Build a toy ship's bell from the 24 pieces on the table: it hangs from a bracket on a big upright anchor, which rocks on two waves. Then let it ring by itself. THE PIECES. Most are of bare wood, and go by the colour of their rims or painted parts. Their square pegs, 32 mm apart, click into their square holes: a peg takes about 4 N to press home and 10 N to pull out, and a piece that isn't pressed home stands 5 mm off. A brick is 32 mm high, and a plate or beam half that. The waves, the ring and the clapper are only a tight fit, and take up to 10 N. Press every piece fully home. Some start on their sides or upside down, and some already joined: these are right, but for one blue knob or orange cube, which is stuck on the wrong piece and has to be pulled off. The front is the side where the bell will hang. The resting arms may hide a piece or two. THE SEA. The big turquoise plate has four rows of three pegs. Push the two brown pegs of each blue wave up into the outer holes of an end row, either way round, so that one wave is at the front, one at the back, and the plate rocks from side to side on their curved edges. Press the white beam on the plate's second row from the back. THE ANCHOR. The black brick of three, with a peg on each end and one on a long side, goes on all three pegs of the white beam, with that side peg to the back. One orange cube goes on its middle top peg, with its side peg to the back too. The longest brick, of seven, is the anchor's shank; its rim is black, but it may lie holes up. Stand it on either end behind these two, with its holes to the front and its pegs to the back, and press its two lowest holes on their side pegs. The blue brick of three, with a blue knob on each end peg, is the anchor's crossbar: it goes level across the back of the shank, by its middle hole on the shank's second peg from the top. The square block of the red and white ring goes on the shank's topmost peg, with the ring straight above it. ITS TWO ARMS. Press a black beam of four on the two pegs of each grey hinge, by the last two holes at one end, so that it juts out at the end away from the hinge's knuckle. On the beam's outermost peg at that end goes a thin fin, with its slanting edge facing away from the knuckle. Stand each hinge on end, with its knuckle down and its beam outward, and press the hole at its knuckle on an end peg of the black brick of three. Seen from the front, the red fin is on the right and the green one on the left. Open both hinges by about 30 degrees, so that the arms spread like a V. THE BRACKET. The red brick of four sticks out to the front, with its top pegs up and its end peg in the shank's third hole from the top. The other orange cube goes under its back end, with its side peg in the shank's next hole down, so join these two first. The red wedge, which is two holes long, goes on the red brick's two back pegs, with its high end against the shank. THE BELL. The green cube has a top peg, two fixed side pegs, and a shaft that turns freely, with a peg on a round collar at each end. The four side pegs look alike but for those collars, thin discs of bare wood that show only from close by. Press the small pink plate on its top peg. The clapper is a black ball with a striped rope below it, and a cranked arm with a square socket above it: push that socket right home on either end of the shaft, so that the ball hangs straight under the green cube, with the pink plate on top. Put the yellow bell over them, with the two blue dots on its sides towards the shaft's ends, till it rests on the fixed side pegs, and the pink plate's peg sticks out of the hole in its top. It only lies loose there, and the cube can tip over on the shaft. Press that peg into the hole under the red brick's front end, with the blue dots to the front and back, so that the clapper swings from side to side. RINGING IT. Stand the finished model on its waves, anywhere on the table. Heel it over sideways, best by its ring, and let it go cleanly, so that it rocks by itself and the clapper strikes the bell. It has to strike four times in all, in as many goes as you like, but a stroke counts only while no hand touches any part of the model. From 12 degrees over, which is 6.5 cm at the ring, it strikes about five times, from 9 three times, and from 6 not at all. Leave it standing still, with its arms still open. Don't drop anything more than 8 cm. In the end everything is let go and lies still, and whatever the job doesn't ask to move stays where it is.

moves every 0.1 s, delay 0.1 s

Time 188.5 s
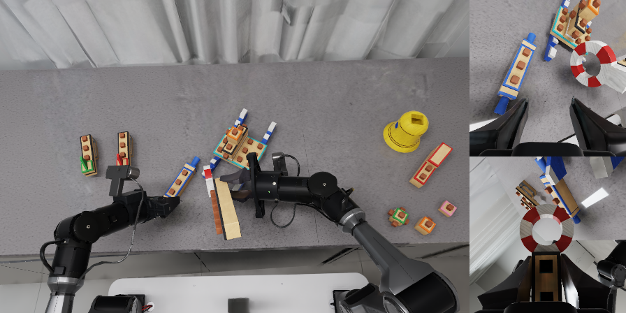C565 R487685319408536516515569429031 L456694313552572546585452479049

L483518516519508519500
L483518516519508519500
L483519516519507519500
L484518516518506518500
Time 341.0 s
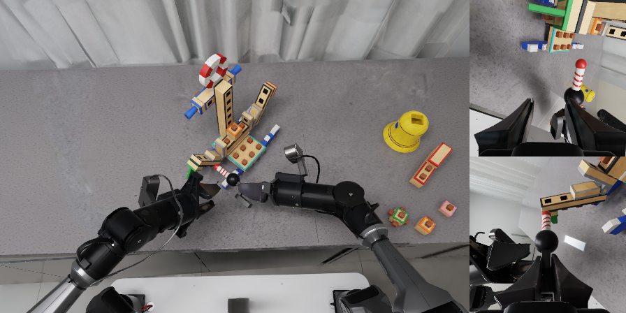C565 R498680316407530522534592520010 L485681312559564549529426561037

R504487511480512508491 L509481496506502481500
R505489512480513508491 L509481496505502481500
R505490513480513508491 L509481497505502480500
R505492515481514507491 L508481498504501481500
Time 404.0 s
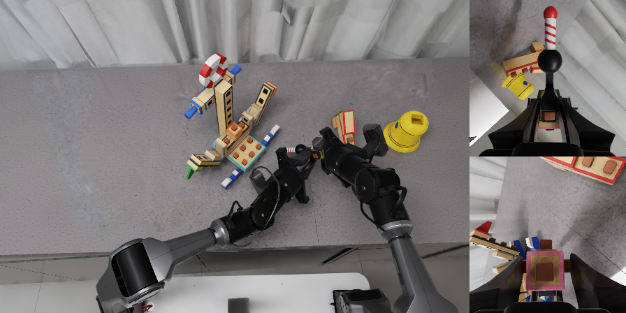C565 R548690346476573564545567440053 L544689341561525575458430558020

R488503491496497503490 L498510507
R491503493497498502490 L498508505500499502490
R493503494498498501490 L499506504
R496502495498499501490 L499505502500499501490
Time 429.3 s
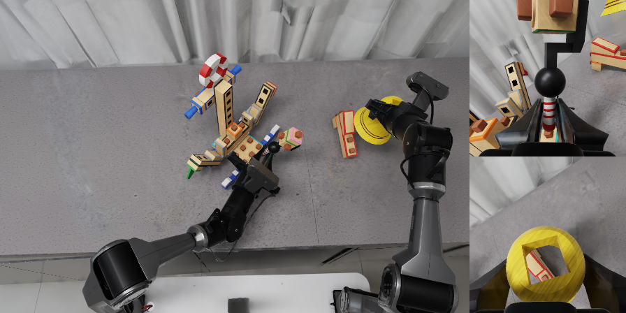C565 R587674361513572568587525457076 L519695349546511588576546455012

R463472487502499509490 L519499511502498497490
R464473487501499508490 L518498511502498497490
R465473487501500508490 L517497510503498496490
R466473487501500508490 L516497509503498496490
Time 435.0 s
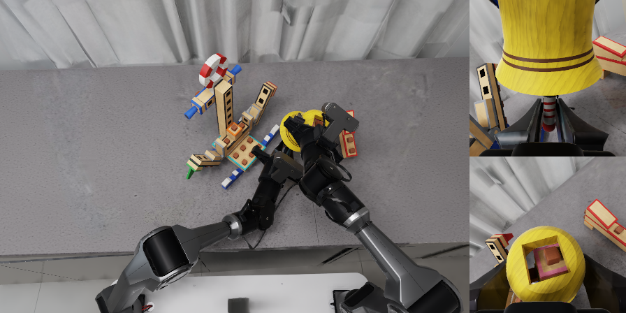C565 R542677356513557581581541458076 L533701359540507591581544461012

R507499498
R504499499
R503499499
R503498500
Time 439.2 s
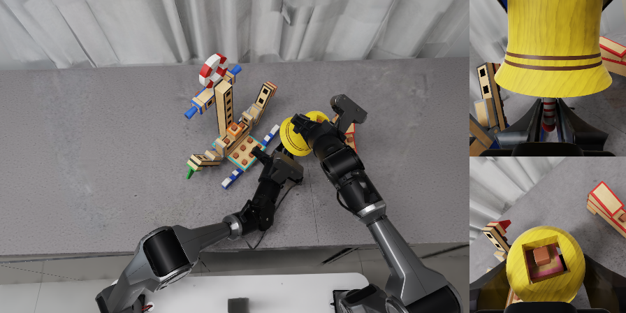C565 R542679355498569573580544460076 L533701358540507592581544461012

hold
R499499499
R500499497501501500490
R500498497504503499490
R500498497507504499490
R501499498509505498490
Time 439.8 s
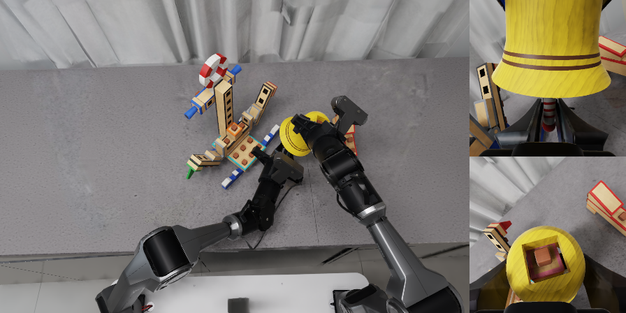C565 R542679355499567574579546459076 L533701358540507591581544461012

R502499499509504497490
R502500500506503497490
R503500501503502497490
R505497500501501497490
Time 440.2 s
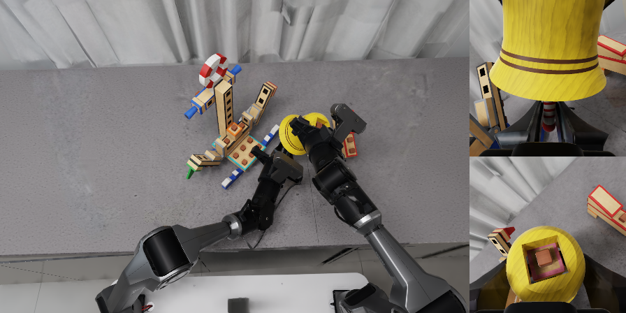C565 R542679354503561579577550459076 L532702359540507592581544461012

R506495499501500497490
R508492498500500497490
R508489497499499497490
R509490498496498498490
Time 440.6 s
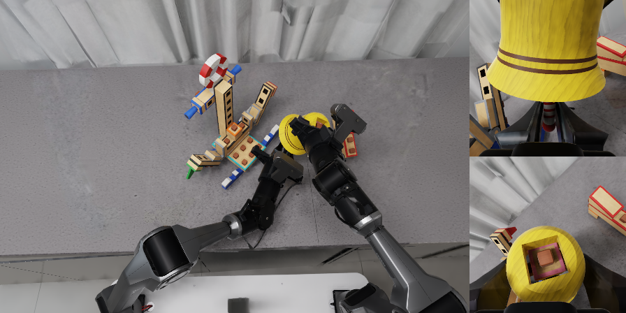C565 R541678354502561579577550460076 L533701359540507592581544462012

R511491499494498498490
R509493499496498497490
R507497500497499497490
R506500501499500497490
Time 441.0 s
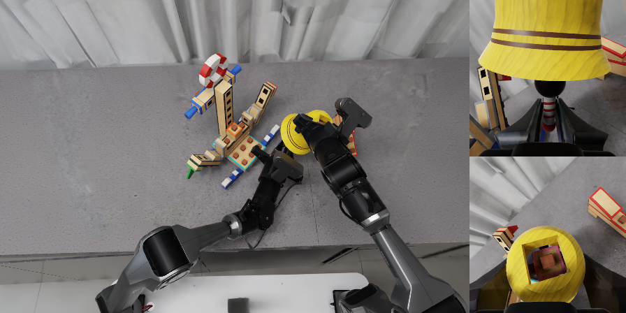C565 R542675353499564577578549460076 L533701359540507592581544462012

R506500501
R505500502
R505500502
R505500501
R504500501
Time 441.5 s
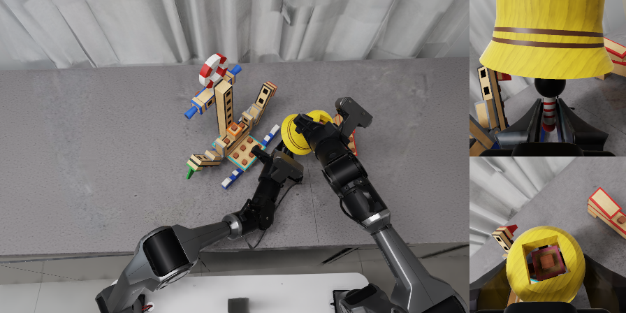C565 R543675353499565576578548460076 L533701359540507592581544462012

R503500501
R502500501
hold
hold
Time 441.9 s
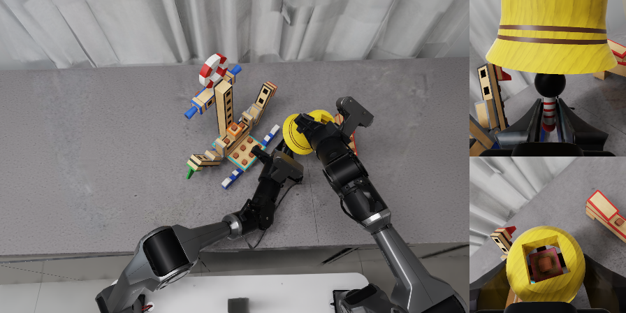C565 R544675353500565576579547460076 L533701359540507592581544462012

hold
hold
R501499500504504496490
R502498500509508493490
R504498500513512491490
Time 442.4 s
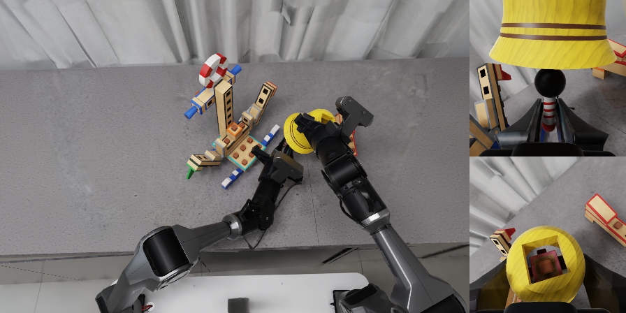C565 R544674354504562578580545460076 L533701359540507592581544461012

R505498499514513490490
R507497498515513490490
R509497498515514489490
R508501499510511491490
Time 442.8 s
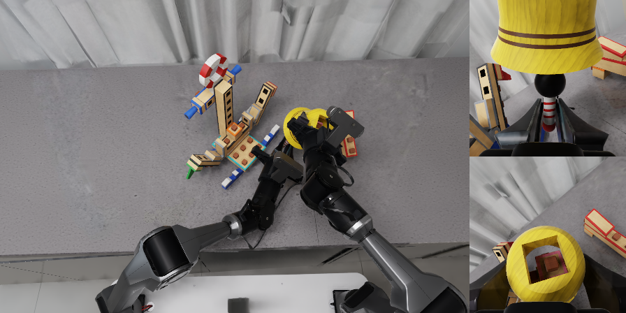C565 R543673354517548586580545459076 L533701359540507592581544461012

R508505499506508493490
R508505499503506495490
R507505499502505496490
R507505499501505496490
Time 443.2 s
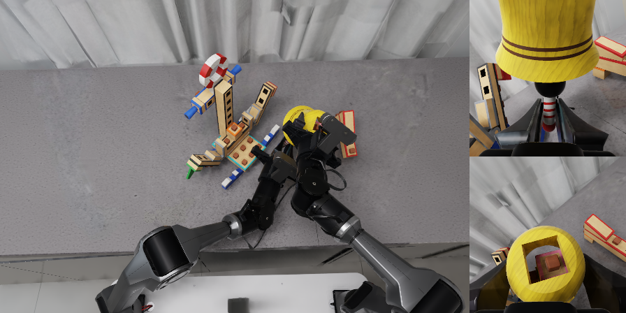C565 R543675355522542588579545459076 L532701359540507592581544462012

R508504498501504496490
R509502498500504496490
R509500497501504496490
R510500497501504496490
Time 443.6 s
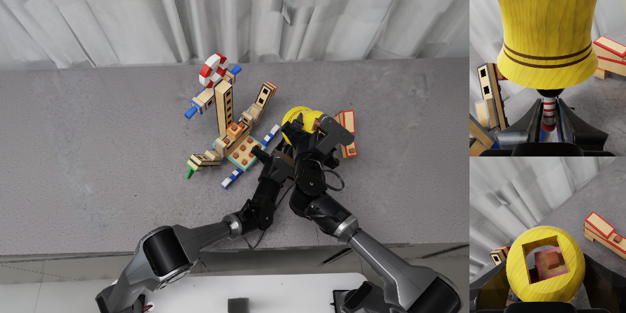C565 R542676355522542588579545458076 L532701359540507592581544462012

R510500497501504496490
R509500497501504496490
R508499498500504496490
R508499498500504497490
R507500499500503498490
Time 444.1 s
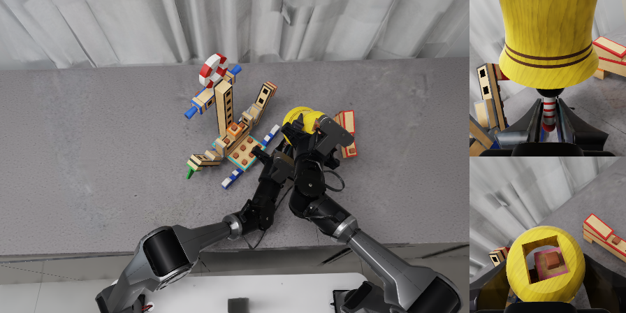C565 R543676355524541588580544458076 L533701358540507591581544461012

R504499499
hold
hold
R501503499499502499490
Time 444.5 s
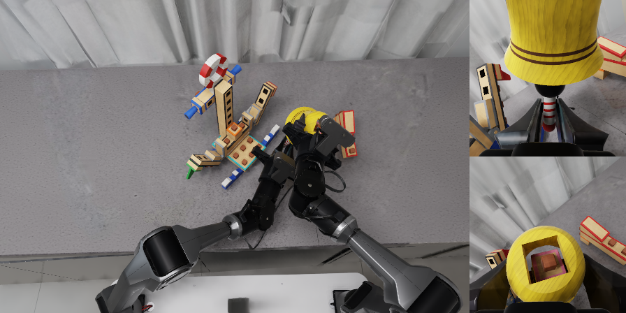C565 R544676354526541588579543457076 L533701358540507591581544461012

R501505499498504499490
R500504499499503499490
R501502501
R501500502 L499499501
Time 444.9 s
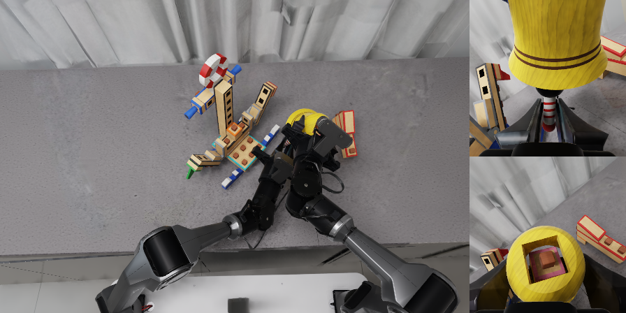C565 R544677354529541586579541454076 L533701358540507591581544461012

R502499502
R501499502499500503490
R501499503499499506490
R500500503492497507490
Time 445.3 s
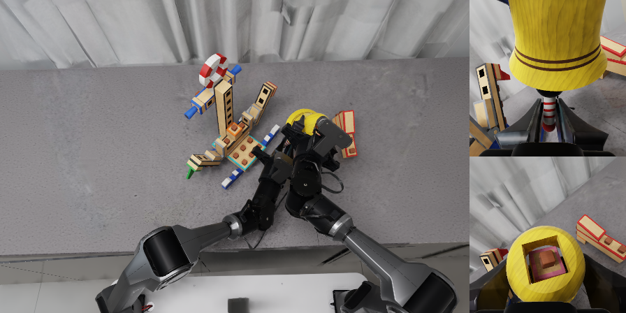C565 R544677354529542586579541454076 L533701358540507591581544461012

R500501502486494508490
R499500500482492507490
R498501499481490507490
R496502500482490507490
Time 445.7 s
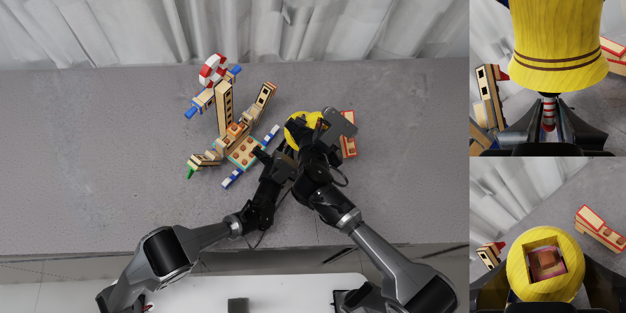C565 R544678355522556580578539451076 L533701358540507591581545461012

R495503500482491507490
R492504501490492507490 L498499501
R490505501497493507490 L498499501
R490503503504492510490 L498499501
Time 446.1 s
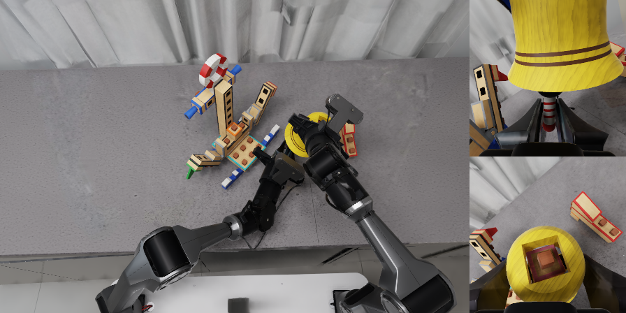C565 R545679354515570570580533450076 L534702358541507591580545460012

R489499504507491514490 L498497501
R490496504507492512490 L498496502
R490494503506494509490 L498495502
R490493502504496507490 L499495501
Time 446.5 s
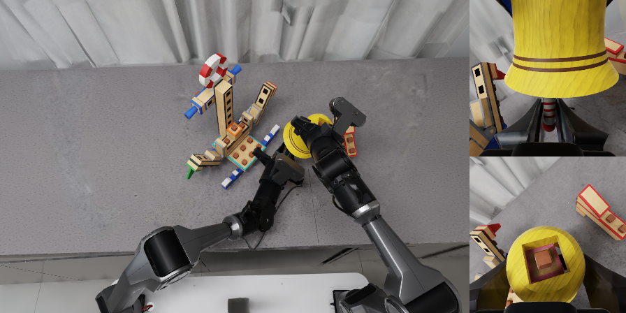C565 R544681354507569572580539454076 L534703358541508591580545460012

R491493502504497506490 L499496501
R491493502504497506490 L499496501
R491493502503497506490 L499496501
R491493503503497506490 L499496501
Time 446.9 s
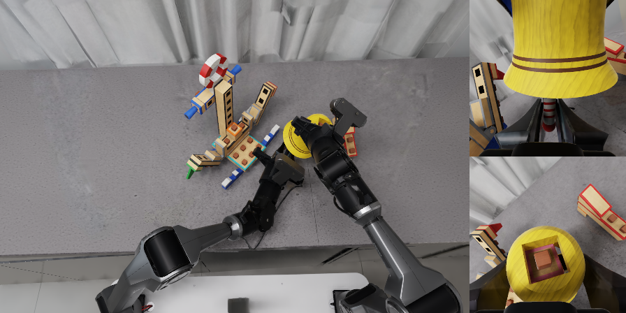C565 R544681354505569572580541455076 L533703358541508591580545460012

R492494502503498505490 L500497501
R494495502503498503490 L500497500
R496496502
R497498501 L502500499
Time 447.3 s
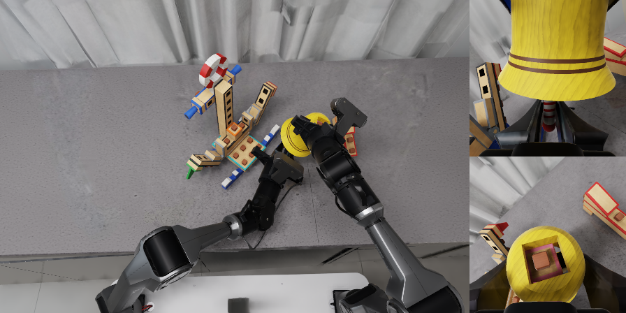C565 R543680355501568574579544458076 L533701358540507591581544461012

R498499501 L502502499
L502502498
L502502499
L502502499
L502502499
L502502499
L502502499
L501502499
L501502499
L501502499
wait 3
R497500500498499501490 L500501500
R495500500497498502490
R496503500497498501490 L501498499500500500490
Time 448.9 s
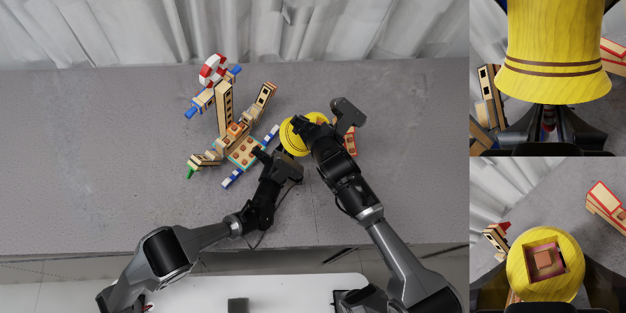C565 R541679355499568574579546458076 L533701358540507592581544461012

R499508500496499500490 L501496498501500499490
R501510499497499499490 L502494498
R501512499497500499490 L502492498502501499490
R497513499496500499490 L503488497503501498490
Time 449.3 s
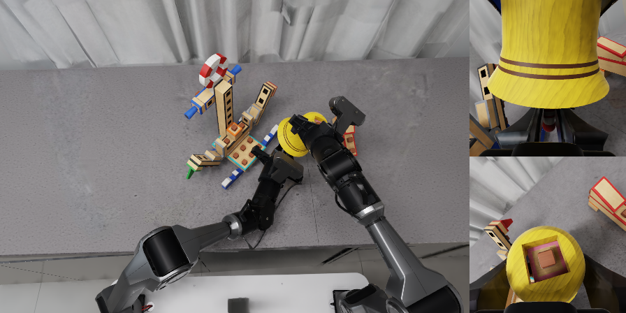C565 R541680355498569573579546459076 L532701359540507592581544462012

R493514499496500500490 L504484496504501498490
R493518498495500500490 L505481495505501497490
R496520498495500499490 L505478494505502497490
R497520497495500499490 L506474494506502496490
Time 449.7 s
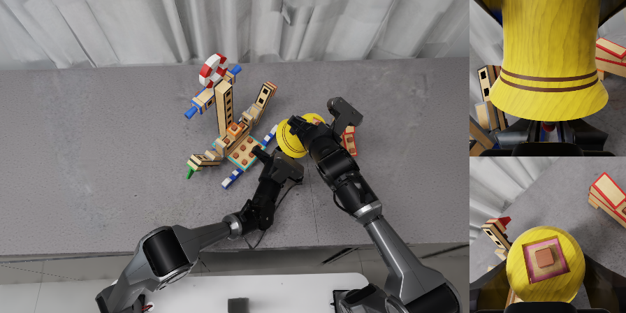C565 R540681355498569572579546458076 L533701358540506591581545461012

R495521496494500500490 L506471493507502496490
R495518496494500500490 L505473494506501496490
R495518496494500500490 L505473494506501496490
R497515497495500500490 L503480495504501496490
R498512498497500499490 L502486496503500497490
R499510498 L501489498502500497490
R499508499498500499490 L500492498501500498490
R500507499 L500494499
R500506500 L499497499500499498490
R501504500499500499490 L499499500
R501503500 L498502501499499499490
R501502500500500499490 L497504501
L498503501
R500502500 L498503501
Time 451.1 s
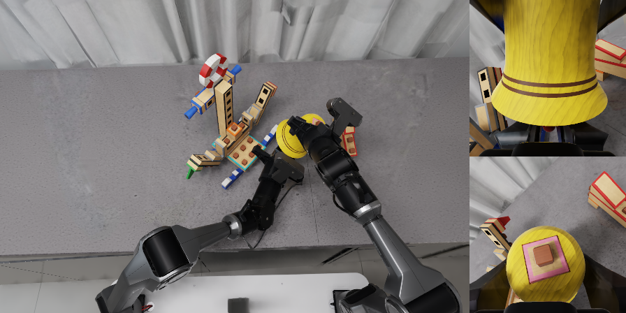C565 R540682355498569572579546458076 L533700358541506591581545461012

R500502500 L498503501
R500502500 L498503501
R501502500 L498503501
R501502500 L498503501
R501503500 L498503501
R501502500 L498503500
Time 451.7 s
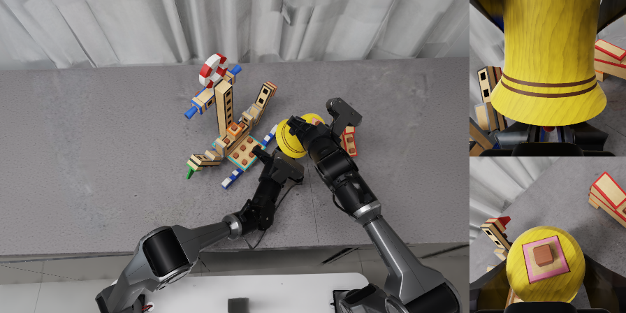C565 R540682355498569572579545459076 L533700358541506591581544461012

L499502500
hold
hold
hold
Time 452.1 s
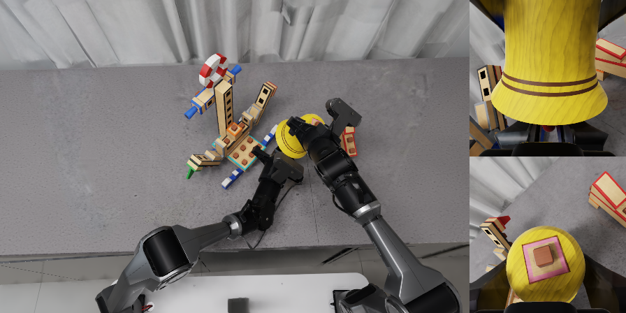C565 R540682355498569572579545459076 L533701358540506591581544461012

hold
R501501500500500500518
R501501500500500500518
R501500500500500500515
L500498500
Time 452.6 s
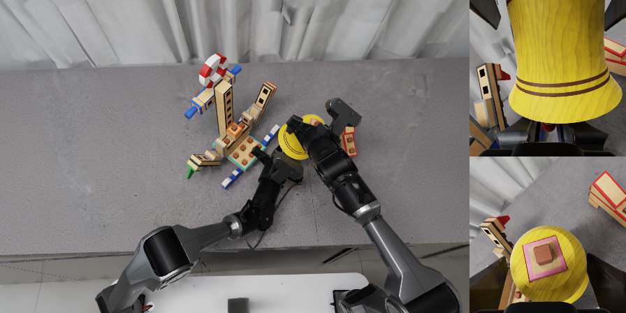C565 R540682355498569572579545459092 L533702358540507591581544461012

L500496500
L500496500
L500496500
R499491490 L500496500
R499482480 L500497500
R500475471 L500497499
R500470468 L500497499
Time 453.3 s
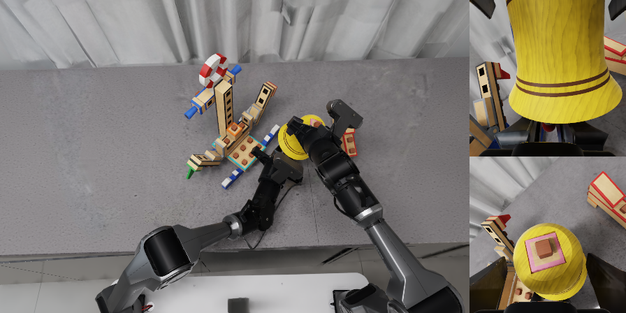C565 R540680352498569572579545459093 L533702358540507591581544461012

R502468470 L500497500
R503469473 L500497500
R512470482504499495500 L500498500
R519470490507497491500
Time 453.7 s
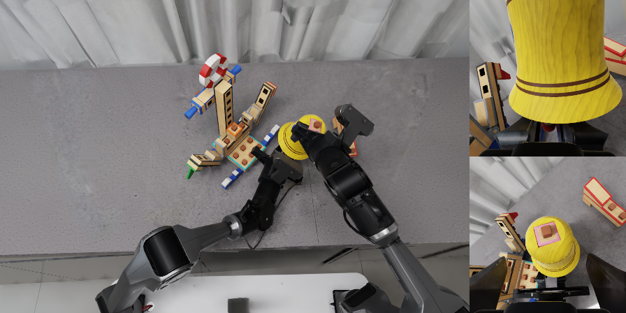C565 R541670343497569573579546460093 L533702358540507592581544462012

R526476497512495486500
R531482502514495483500
R533494506516494481500
R532504508516494480500
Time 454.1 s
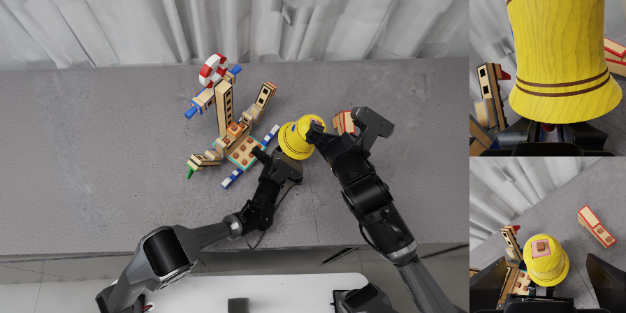C565 R549662341502559581586540469093 L533701358540506591581544461012

R530516509516493481500
R529522509515492481500
R519517508511494486500
R515519508510493488460
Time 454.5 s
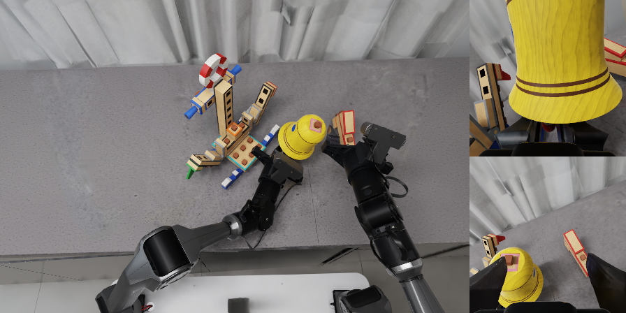C565 R561669344506544590594527480093 L533701358540506591581544461012

R515523507510493489460
R514524506509493491470
R512528506508492492490
R512530506508491493500
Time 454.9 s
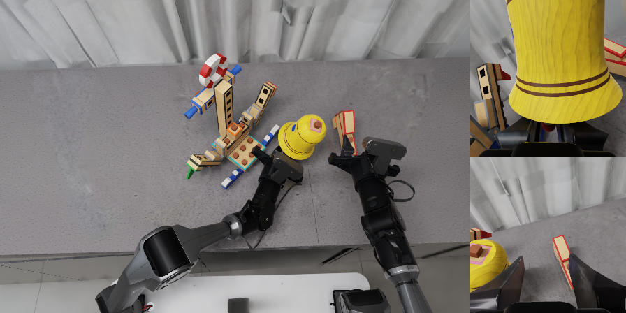C565 R568677345505534594598517488051 L533701358540506591581544461012

R510526506506492495500
R509530507504491496500
R511535508503491497500
R511534507503492498500
